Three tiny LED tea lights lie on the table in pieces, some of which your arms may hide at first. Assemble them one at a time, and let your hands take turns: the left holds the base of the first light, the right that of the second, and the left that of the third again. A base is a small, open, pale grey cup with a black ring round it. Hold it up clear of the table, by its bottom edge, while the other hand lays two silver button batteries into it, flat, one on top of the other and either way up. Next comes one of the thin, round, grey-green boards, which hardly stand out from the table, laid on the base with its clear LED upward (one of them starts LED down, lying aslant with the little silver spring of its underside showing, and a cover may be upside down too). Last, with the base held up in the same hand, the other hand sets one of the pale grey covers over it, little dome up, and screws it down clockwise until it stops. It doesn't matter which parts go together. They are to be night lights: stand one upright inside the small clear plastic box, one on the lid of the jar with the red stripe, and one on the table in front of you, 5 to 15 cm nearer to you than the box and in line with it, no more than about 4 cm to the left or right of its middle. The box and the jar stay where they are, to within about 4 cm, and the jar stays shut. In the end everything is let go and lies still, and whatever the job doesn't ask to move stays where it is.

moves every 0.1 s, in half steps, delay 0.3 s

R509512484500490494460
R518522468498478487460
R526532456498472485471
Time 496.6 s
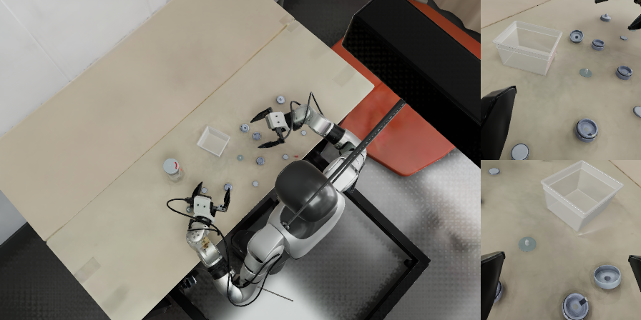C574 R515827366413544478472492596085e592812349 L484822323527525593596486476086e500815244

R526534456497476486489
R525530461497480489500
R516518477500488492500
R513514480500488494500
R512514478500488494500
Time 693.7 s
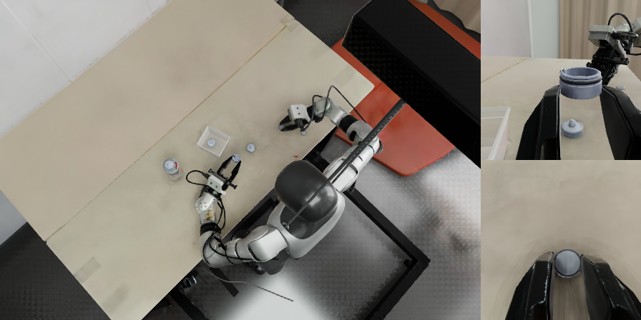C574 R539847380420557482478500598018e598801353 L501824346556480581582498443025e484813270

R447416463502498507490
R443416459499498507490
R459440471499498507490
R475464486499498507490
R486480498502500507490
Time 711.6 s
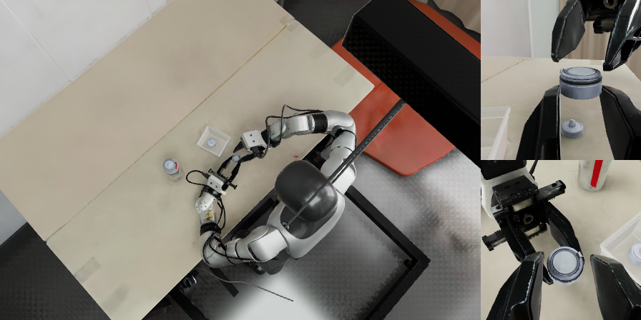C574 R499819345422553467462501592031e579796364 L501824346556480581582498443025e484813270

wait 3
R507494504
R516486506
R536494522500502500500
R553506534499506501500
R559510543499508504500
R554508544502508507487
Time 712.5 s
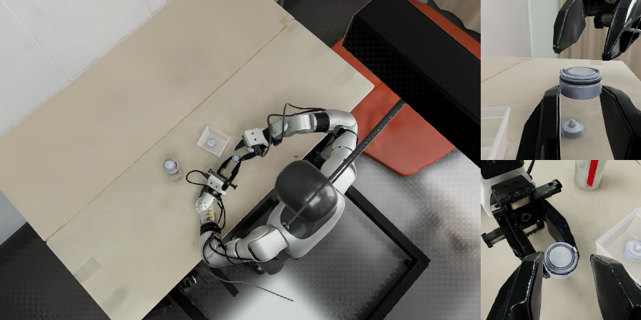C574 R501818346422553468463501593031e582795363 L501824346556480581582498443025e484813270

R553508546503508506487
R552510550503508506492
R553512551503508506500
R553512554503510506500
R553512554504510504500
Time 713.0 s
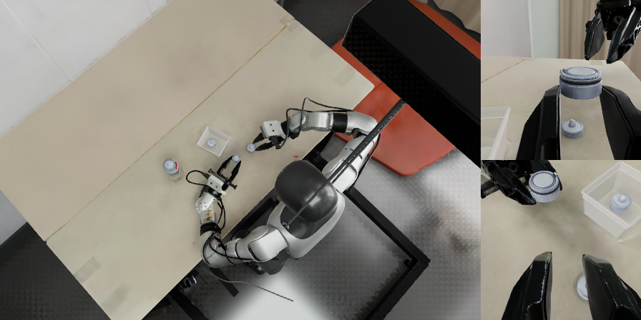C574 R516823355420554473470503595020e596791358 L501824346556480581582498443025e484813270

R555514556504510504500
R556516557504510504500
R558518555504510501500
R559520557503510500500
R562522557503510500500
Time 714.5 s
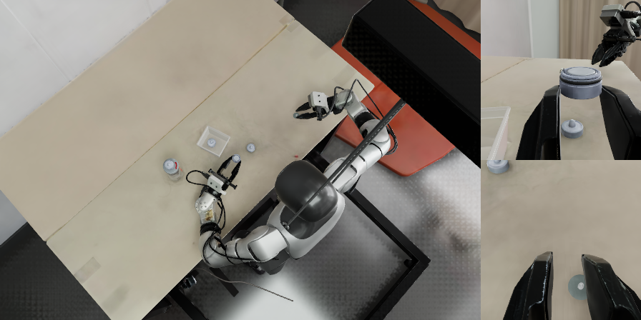C574 R552836389414550493493500600019e604795350 L501824346556480581582498443025e484813270

R514520502
R503522497
R498524496
R500522494497500494500
R498522496
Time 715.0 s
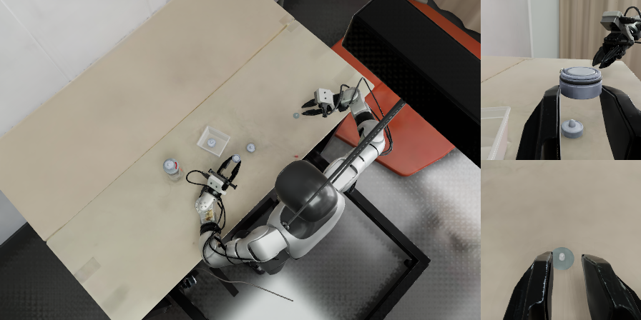C574 R557838393414550496496500600019e601798352 L501824346556480581582498443025e484813270

R498522496
R500522494
R504516496
R507512495
R507510495
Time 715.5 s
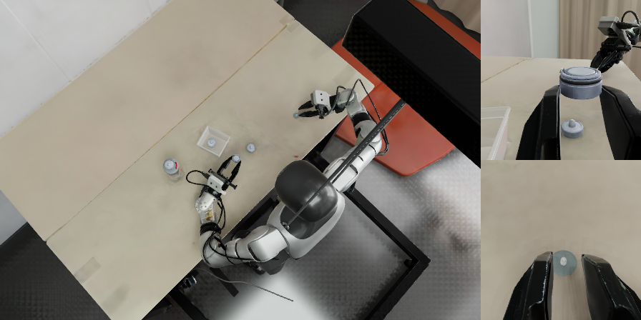C574 R554841393414551496495501600019e599800352 L501824346556480581582498443025e484813270

R507510495
R507508495
R507508495
R506506497
R504504498
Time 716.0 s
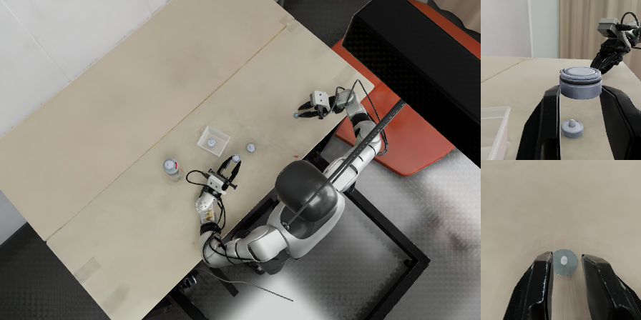C574 R554842392414551496495501600019e599801352 L501824346556480581582498443025e484813270

R503502500
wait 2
R494506500
R489512501
R486516501
R487516499
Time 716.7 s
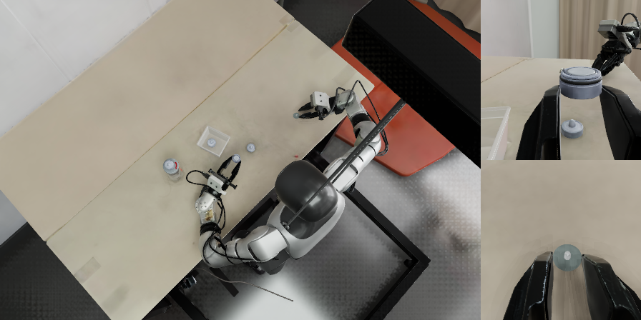C574 R555843392415552495495502600019e599801352 L501824346556480581582498443025e484813270

R492512500
R494508500
R496506499
R496504499
R496502499501498501481
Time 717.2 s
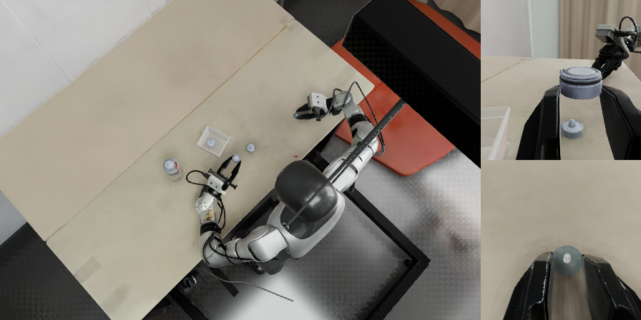C574 R553846392415553495496502600019e597802352 L501824346556480581582498443025e484813270

R496500499501498501481
R496500499500498500493
R496502499
R497502497
hold
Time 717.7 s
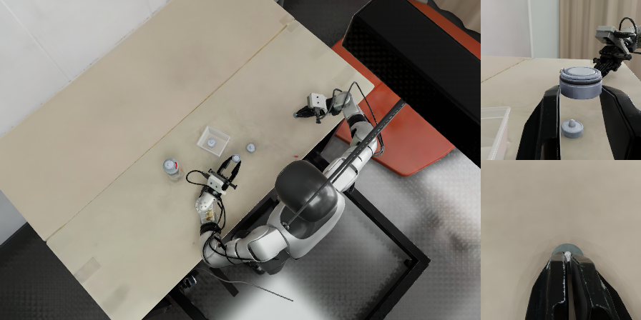C574 R553846392415553496495501600003e597803353 L501824346556480581582498443025e484813270

R499488499
R500474500
R482452487
R464432478
R447420466
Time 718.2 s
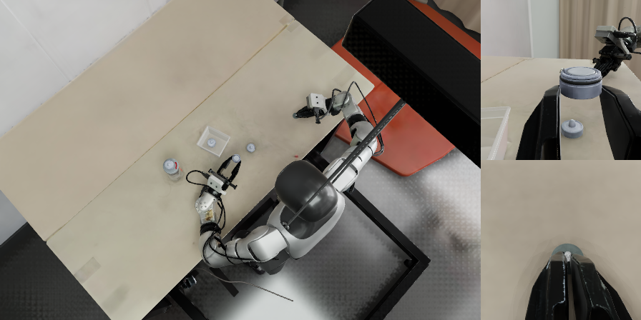C574 R553846392416554494494502600003e598801352 L501824346556480581582498443025e484813270

R439418460500500508498
R455442475500500508498
R474468490499502507498
R487482505502502507498
R495488506
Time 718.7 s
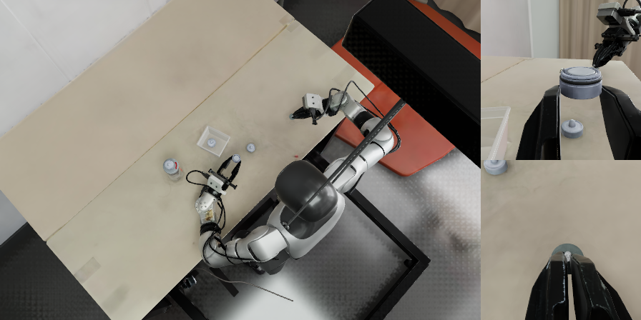C574 R547834386417555495495502600003e605791350 L501824346556480581582498443025e484813270

R497490506
R497490506
R497492506
R499496504
hold
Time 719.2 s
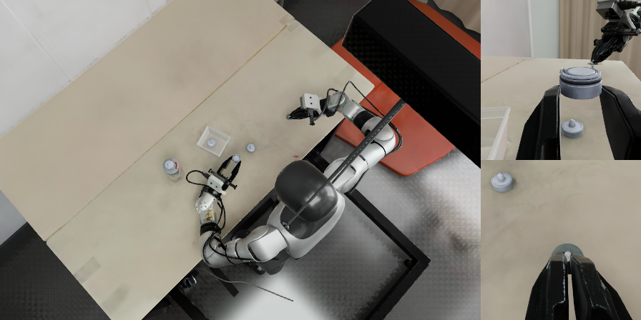C574 R545832385415553495495502600003e606789350 L501824346556480581582498443025e484813270

hold
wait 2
R481490480500490500498
R458482459500478500498
R444478443499474499498
R443480440498474496498
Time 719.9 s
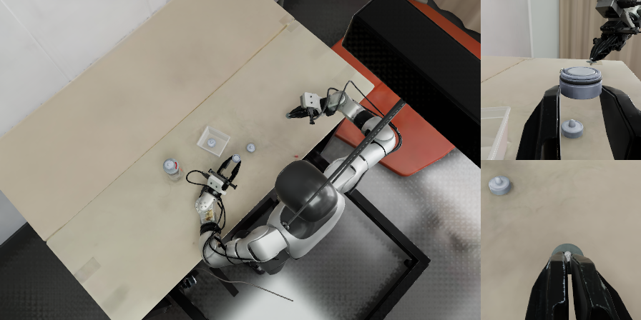C574 R544831385415552495495501600003e606789350 L501824346556480581582498443025e484813270

R454486444498478496498
R454486444498480496498
R452486443498480496498
R451486441498480496498
R451488441498480496498
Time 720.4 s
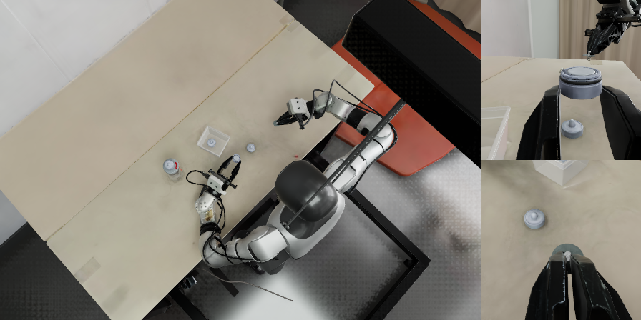C574 R532825375416551481478500597003e603788353 L501824346556480581582498443025e484813270

R450490439497480494498
R452490443498480496498
R452494443497480494498
R449494443500480494498
R452494446500480494498
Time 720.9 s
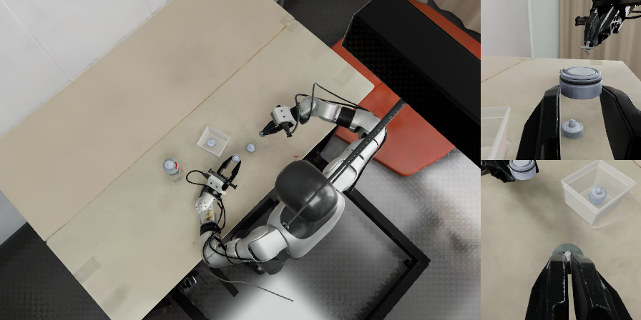C574 R520819364420551468463499593003e598789358 L501824346556480581582498443025e484813270

R458502451501482493498
R464508459501486493498
R466508466503488494498
R473508473501490496498
R478506480503492497498
